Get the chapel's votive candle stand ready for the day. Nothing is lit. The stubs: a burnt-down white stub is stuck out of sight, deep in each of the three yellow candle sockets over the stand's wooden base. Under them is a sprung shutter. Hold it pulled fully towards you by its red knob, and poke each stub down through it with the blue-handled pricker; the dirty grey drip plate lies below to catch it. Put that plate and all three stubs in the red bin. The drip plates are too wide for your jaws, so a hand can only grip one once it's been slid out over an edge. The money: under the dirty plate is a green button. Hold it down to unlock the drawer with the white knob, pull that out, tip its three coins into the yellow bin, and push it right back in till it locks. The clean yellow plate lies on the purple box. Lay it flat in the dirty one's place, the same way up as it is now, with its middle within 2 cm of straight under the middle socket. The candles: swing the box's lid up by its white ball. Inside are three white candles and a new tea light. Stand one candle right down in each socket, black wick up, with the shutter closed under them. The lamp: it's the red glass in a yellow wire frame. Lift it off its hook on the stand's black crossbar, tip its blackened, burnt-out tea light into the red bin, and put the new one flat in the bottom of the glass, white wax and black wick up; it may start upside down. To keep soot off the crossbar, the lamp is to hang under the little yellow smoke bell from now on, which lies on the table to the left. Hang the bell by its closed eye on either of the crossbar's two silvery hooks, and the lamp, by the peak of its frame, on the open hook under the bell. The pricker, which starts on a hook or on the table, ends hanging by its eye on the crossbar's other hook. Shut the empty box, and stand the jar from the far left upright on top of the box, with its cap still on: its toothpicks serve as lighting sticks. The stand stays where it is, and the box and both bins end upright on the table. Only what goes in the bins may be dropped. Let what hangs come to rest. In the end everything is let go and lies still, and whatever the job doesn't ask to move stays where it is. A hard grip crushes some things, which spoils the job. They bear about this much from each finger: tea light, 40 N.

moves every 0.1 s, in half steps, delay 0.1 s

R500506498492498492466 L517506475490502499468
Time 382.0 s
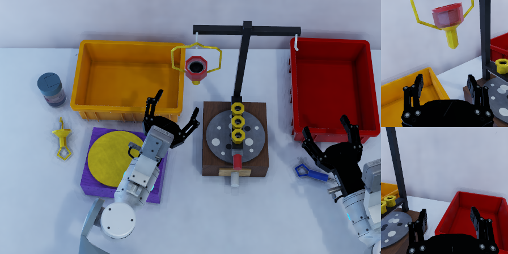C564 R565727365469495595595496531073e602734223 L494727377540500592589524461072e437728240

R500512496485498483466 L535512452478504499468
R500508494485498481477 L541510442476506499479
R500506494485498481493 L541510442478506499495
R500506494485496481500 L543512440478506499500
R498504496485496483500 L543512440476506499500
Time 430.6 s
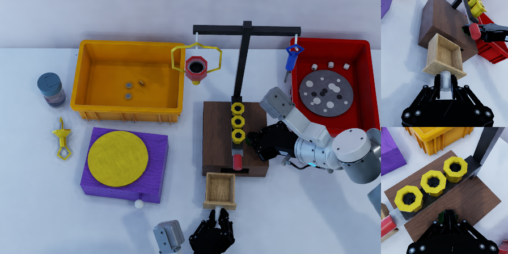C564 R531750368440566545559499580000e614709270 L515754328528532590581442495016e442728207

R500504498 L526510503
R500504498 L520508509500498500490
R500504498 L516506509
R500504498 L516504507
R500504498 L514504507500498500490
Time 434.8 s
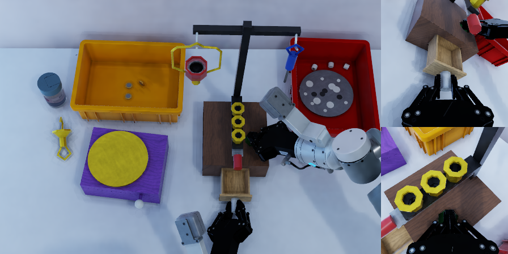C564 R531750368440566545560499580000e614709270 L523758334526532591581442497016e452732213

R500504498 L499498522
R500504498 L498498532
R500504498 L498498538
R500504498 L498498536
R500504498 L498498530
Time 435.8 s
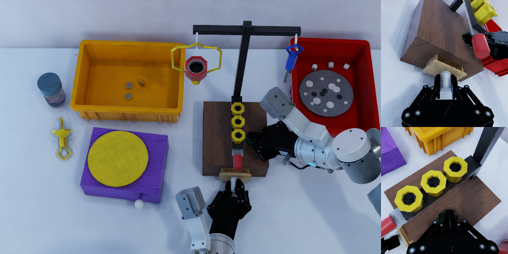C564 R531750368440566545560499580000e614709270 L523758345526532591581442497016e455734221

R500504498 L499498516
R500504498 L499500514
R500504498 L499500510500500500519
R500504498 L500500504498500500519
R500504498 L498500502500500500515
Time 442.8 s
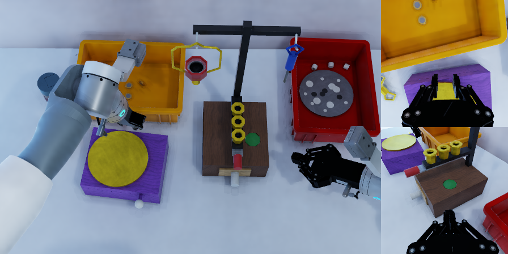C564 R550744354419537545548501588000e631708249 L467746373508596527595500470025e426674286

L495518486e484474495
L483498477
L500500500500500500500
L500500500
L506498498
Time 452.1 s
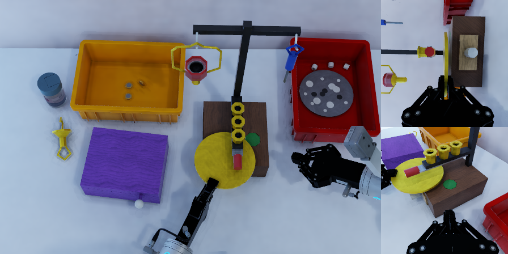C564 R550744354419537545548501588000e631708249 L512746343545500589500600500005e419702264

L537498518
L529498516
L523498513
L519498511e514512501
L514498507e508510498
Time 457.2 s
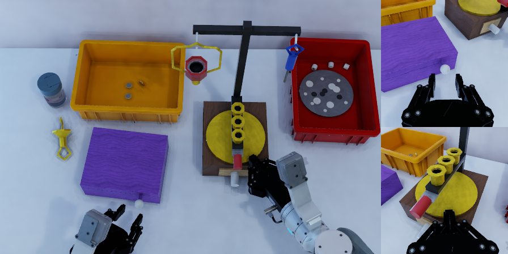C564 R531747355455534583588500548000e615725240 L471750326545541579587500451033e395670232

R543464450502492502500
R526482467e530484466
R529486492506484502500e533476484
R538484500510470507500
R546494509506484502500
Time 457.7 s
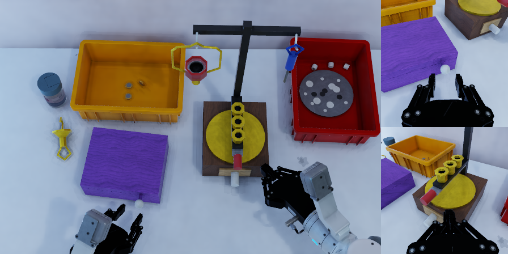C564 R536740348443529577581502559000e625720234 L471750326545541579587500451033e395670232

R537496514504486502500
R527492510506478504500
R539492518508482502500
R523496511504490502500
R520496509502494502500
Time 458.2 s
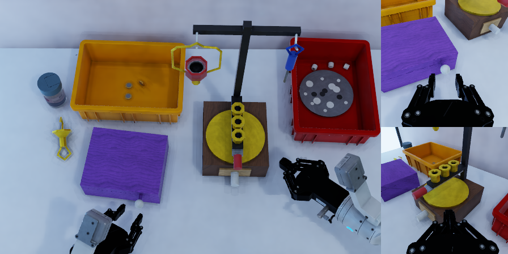C564 R544738350429522567569501572000e631714236 L471750326545541579587500451033e395670232

R516494505504490502500
R522496509504490500500
R520496509502490502500
R518494509504492502500
R518496509504492502500
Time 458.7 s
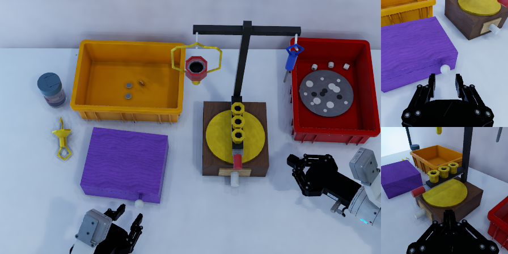C564 R547737351423519561562501578000e632712238 L471750326545541579587500451033e395670232

R514498507502492500500
R508498506
hold
hold
hold
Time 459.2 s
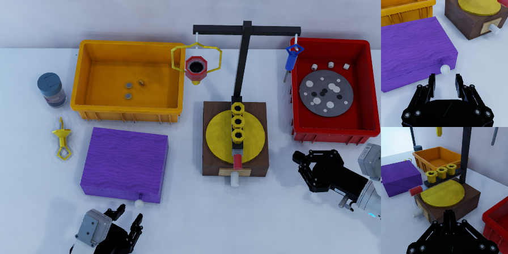C564 R550736352420518558559500581000e632712240 L471750326545541579587500451033e395671233

L507506510
L513512523
L516512527
L515512525
L511508517
L507506510
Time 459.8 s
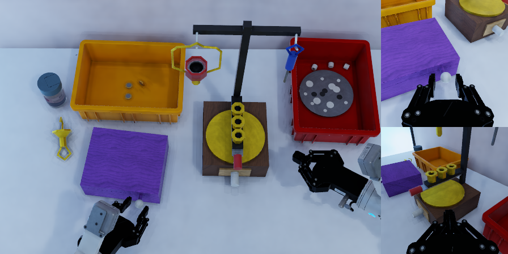C564 R550736352420518558559500581000e632712240 L474753331545541579587500451033e396674237

L504502506498500500467
L500500502498500500467
L500498500500500500480
L502498500500500500484
L500498500500500500484
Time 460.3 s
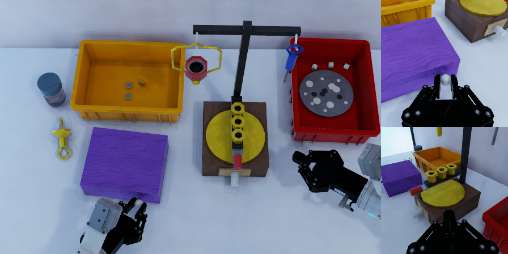C564 R549736352420518558559500581000e632712240 L474753332544542579587500451017e396675238

L500498500500500500484
L502480502
L502462504
L501440512
L503430518
L504422528
L504420536
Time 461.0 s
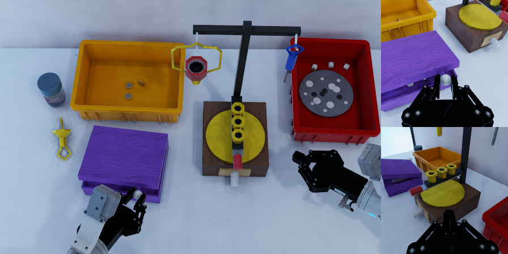C564 R549736352420518558559500581000e632712240 L474742335544543579587500451017e395671235

L505424544
L507430548
L507438556
L508440563
L508452565
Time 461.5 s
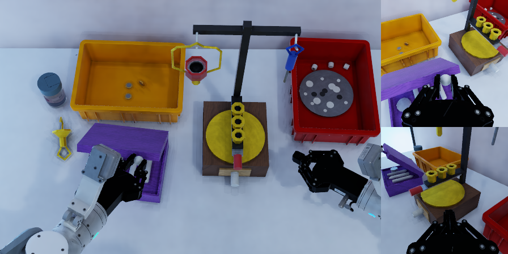C564 R549736352420518558559500581000e632712240 L476725346544543579587500451017e395670237

L508460567
L505474544
L505480546
L509482559
L505484548
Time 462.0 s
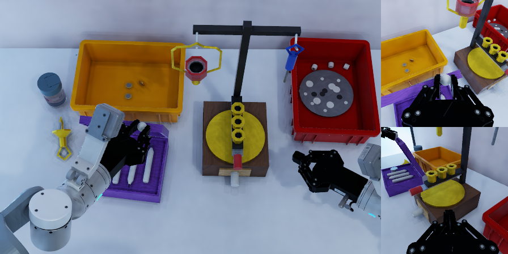C564 R549736352420518558559500581000e632712240 L478718360544542579587500451017e397672246

L506492540
L506494540
L504496538e513520525
L504498530e511518519
L503498520
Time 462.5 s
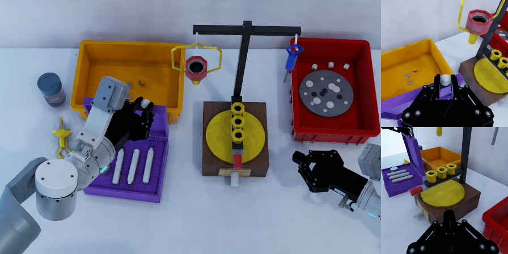C564 R549736352420518558559500581000e632712240 L479716370544543579587500451017e401676254

L501500516
L501500516
L501500516
L501500516
L501500516
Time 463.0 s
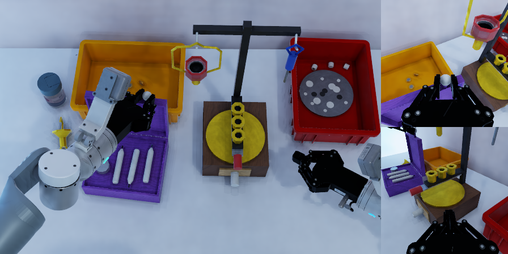C564 R549736352420518558559500581000e632712240 L479717374544542579587500451017e402677257

L501500516
L501500510502500500518
L500498504502500500518
L500500502500500500514
hold
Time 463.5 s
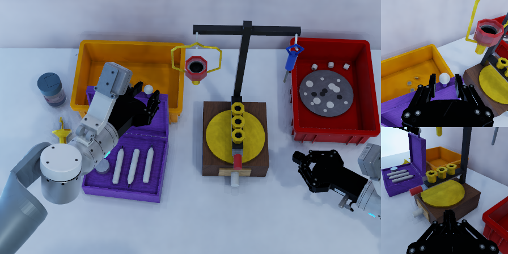C564 R549736352420518558559500581000e632712240 L480716376544542579587501451032e403678258

hold
hold
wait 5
L494500470498500502488
L485498441496500504488
L483498443496500504492
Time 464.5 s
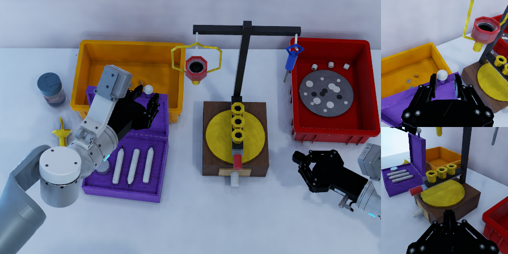C564 R549736352420518558559500581000e632712240 L479716373544543579587501451026e402677257

L484514461489502511500
L488532471483504521500
L491532477481504523500
L493532480481506523500
L493532482481506523500
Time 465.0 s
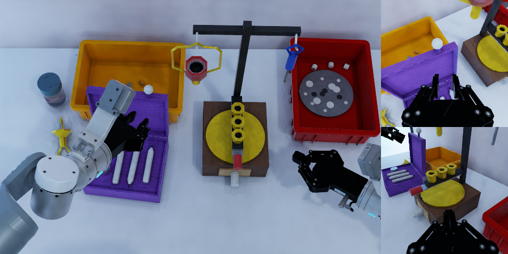C564 R549736352420518558559500581000e632712240 L475723363539560570585506448022e400674254

L491534483481504523500
L493532482481504523500
L493534482479506523500
L496518492500534536500
L502502500521564547500
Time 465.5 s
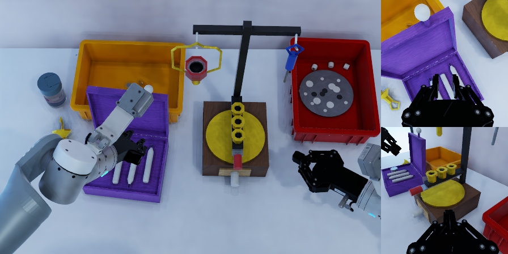C564 R549736352420518558559500581000e632712240 L473732358527578556577517439022e403673260

L500498498525574552500
L498498498525574554500
L498496498525572552500
L500496498523572551500
L498496498523572553500
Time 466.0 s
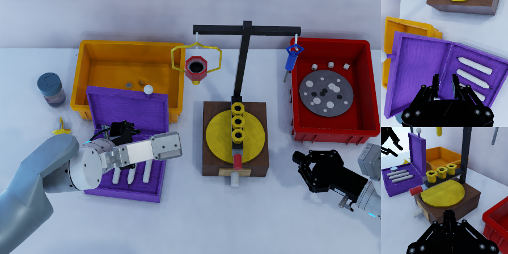C564 R549736352420518558559500581000e632712240 L473732358527579555507556417022e403665261

L500496500525572552500
L500498502525574552500e500494500
L498500500525572552500e500498500
L498502498523572549500
L498504496523572551500
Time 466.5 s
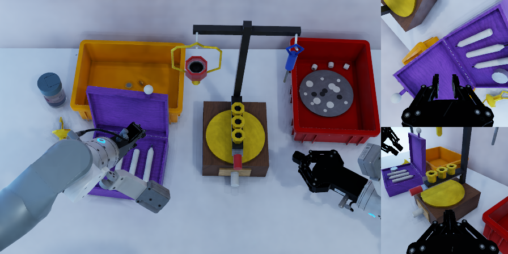C564 R549736352420518558559500581000e632712240 L473732358527579555430555456022e403661262

L498498502525572552500
L502500500523572551500
L495516490502544536500
L491534479481516523500
L491538479475510521500
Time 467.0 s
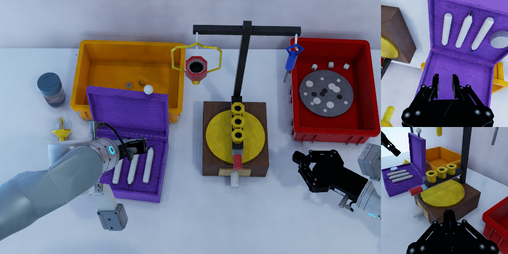C564 R549736352420518558559500581000e632712240 L472734356524583550403523508022e405658265

L491538479475510523500
L491534481477508521500
L493530484481508517500e522504529
L493524488485506513500e519508523
L501518490492502506500
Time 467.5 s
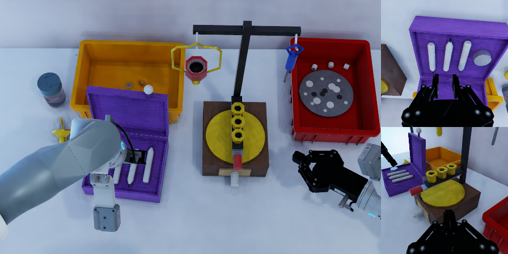C564 R549736352420518558559500581000e632712240 L470743351511595531401507512022e411656273

L500514494494502506500
L496514492492504508500
L497516490492504508500
L495516490492502508500
L495516490490502507500
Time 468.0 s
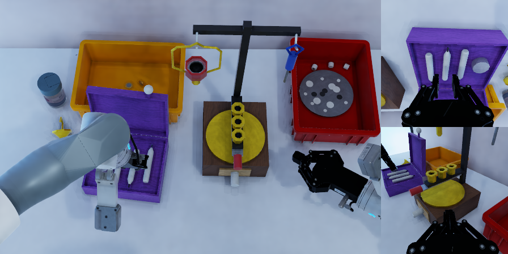C564 R549736352420518558559500581000e632712240 L469746350506597524401503514022e415657277

L497516490490504507500
L498510494496502504500
L498506496
L498504498
L498504498
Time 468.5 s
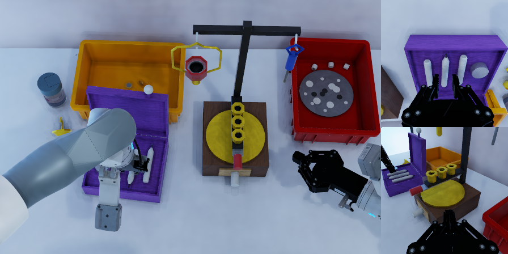C564 R549736352420518558559500581000e632712240 L469748348503598520401500515022e417656279

L498504496
L498504498
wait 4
L500514500498502500500
L502526502
L502530504
L502528504
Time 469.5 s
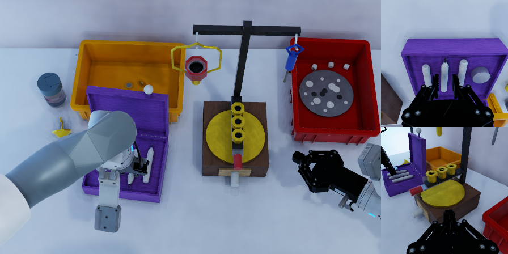C564 R549736352420518558559500581000e632712240 L469752349503598519401500516022e417658280

L500522504
L500514502
L502508502500500500490
L502504502500500500490
L500502502500500500482
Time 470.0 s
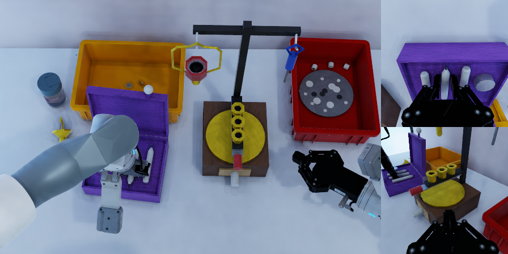C564 R549736352420518558559500581000e632712240 L469756349503598519401500516016e418660281

L500500502500500500487
L500500500500500500490
L500500500500500500490
L500500500500500500490
L506468498504500496490
L514434495506498492490
L535428510515496481490
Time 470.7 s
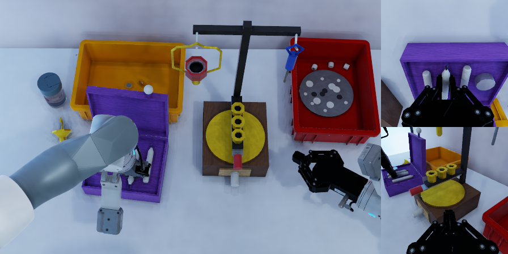C564 R549736352420518558559500581000e632712240 L470753348505598519401502516011e417659280

L555440523522496471490
L561452520520496467490
L561454518520496467490
L559454517522496469490
L559456517522496469490
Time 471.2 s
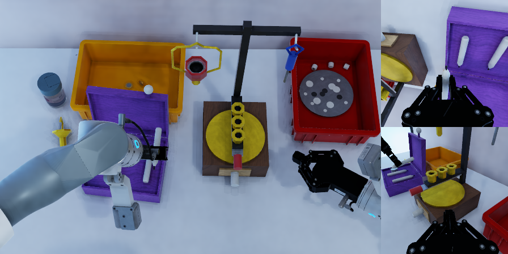C564 R549736352420518558559500581000e632712240 L484738354528589537404524515011e411659273

L561456518520496467490
L561456518520496467490
L561456518520496467490
L561456516520496467490e494530494
L559458515520496469490e498534496
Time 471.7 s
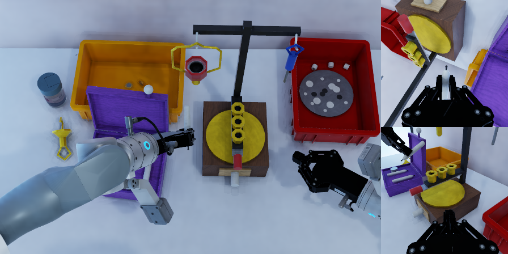C564 R549736352420518558559500581000e632712240 L500726359550567555415549518011e409663270

L561460514518496469490
L536478504487474455490
L514496497453456441490
L500502498443450441490
L498500500443450441490
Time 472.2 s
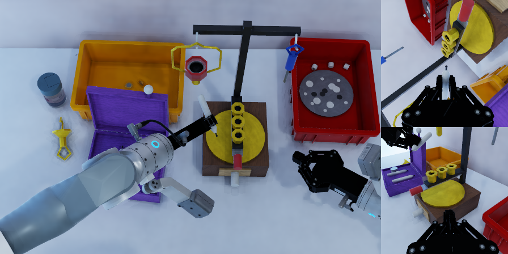C564 R549736352420518558559500581000e632712240 L509720362559552562440580490011e409670269

L500500498443450439490
L500502498443450441490
L500500498443450441490
L502500500443450439490
L504500498443450439490
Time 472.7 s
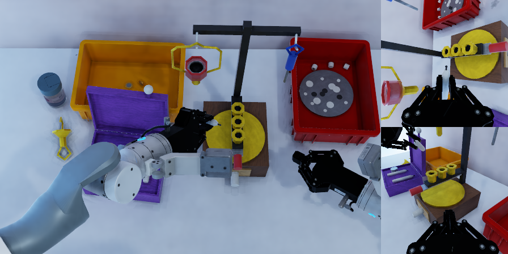C564 R549736352420518558559500581000e632712240 L509720362559552562508572432011e409678268

L502502498443450439490
L502500498443450439490e513560485
L502502496443450439490e519566485
L523496513473474452490
L542488530504496468490
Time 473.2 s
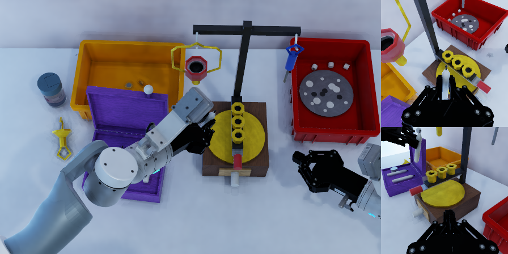C564 R549736352420518558559500581000e632712240 L510719363560550563567513427011e412690265

L546482541514500471490
L542484536514500473490
L527494524507502482490
L523496519505502486490
L521490523507500484490
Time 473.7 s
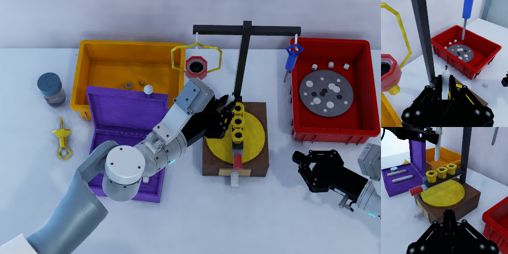C564 R549736352420518558559500581000e632712240 L519715371569530566569504427011e418697267

L523492519507500486490
L517496515505500490490
L513496511502500492490
L506504506
L502510502
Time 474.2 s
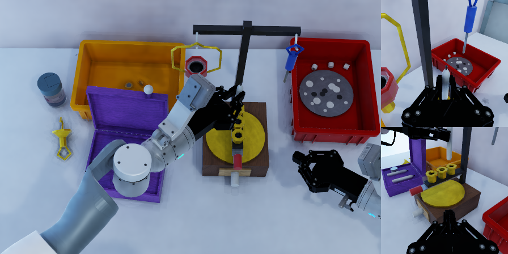C564 R549736352420518558559500581000e632712240 L523714375571520568569500428011e422701269

L500514500
L502514500
L502514500502500498490
L502508500
L502506498
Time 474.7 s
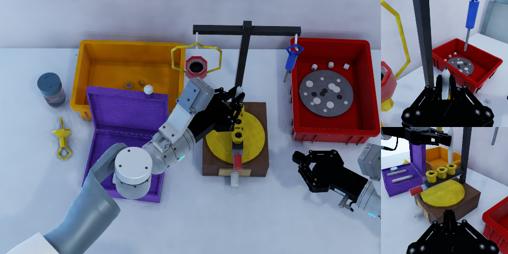C564 R549736352420518558559500581000e632712240 L523717375571519568569501428011e423702269

hold
hold
L502504500
L502508500
L502514500
L502514500
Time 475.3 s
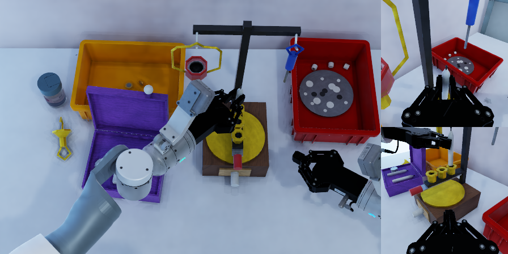C564 R549736352420518558559500581000e632712240 L524718375571518568569501428011e423702269

L500516500
L500518500
L500518498
L498512498
L498508498
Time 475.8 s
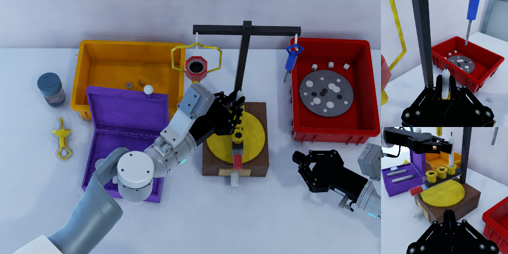C564 R549736352420518558559500581000e632712240 L524720375571518568569501428011e424703269

L500508498
L500508498
L500508498
L500506498
L500506498
L500506498
L500504498
L500504498
L500504498
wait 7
L500510500
L500518500
L500520500
L500518500
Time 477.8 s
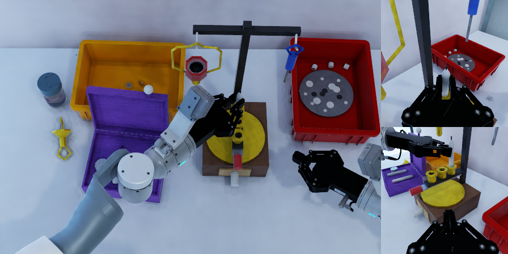C564 R549736352420518558559500581000e632712240 L524723375571518568569501428011e424704268

L500516500
L500516500
L500512500
L500506500
L500506500
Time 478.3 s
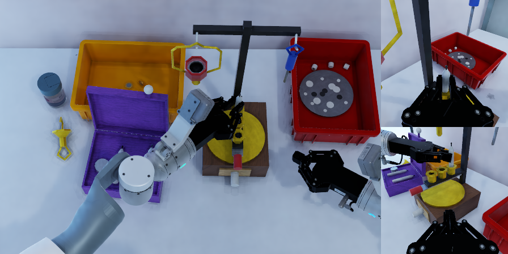C564 R549736352420518558559500581000e632712240 L524726375571518568569500428011e425705268

L500506500
L500506500
L498504500
L498504500
L500504500
L500504500
L500504500
L500506500
L498506500
L498504500
L500504500
L500504500500500500514
L500504500500500500513
L498504500500500500510
L500486504
L500486504
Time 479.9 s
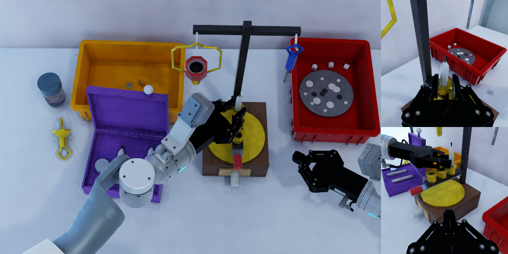C564 R549736352420518558559500581000e632712240 L524729374571519568569500428022e425705268

L500488504
L500492502
L479486483498502504500
L456478465493502510500
L456480471496500508500
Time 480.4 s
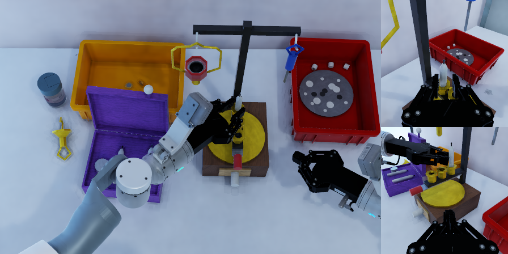C564 R549736352420518558559500581000e632712240 L522726372571521567568500427022e422703267

L463498484491502516500
L465520488484504527500
L462516492484504529500
L467516490482506529500
L465516490482506529500
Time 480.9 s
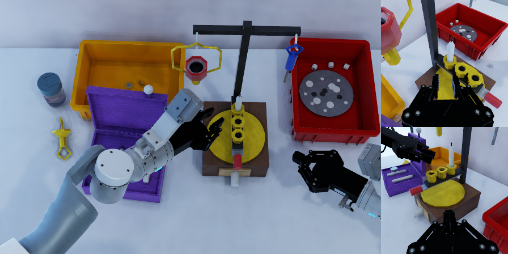C564 R549736352420518558559500581000e632712240 L512729368567543561566505425022e415696266

L464516494484504529500
L462518494484504531500
L462518494482504531500
L466516494482504529500
L466516494482506529500
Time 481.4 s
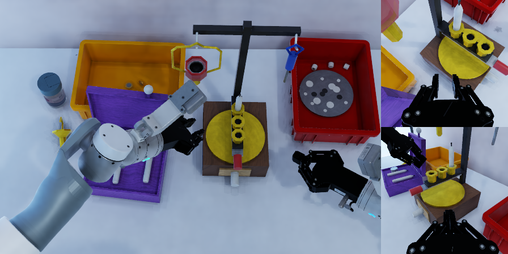C564 R549736352420518558559500581000e632712240 L502735365553570548560509421022e415687271

L480508499510534535500
L496496504538562538500
L496498500542570540500
L496498498542570542500
L496498500544570543500
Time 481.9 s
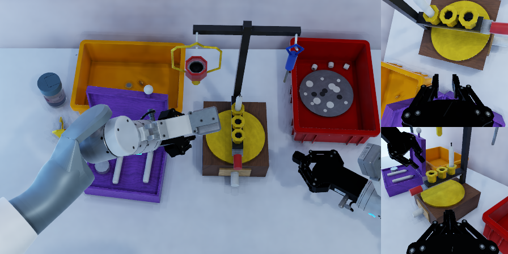C564 R549736352420518558559500581000e632712240 L499736364547577543513542410022e415677275

L496500500542572540500
L496502498540572540500
L494502502542568540500e500488502
L496500500542570540500e500492502
L498502498540570540500
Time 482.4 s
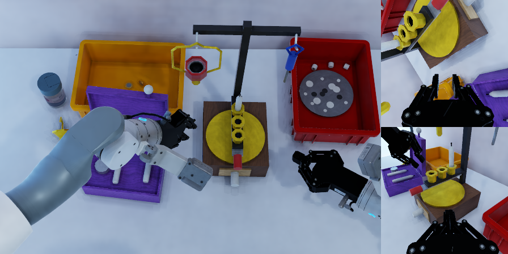C564 R549736352420518558559500581000e632712240 L499736364546577543440563451022e415670277

L498502502542570538500
L500500500542570538500
L482512493512544535500
L467520488484516529500
L462520494478508529500
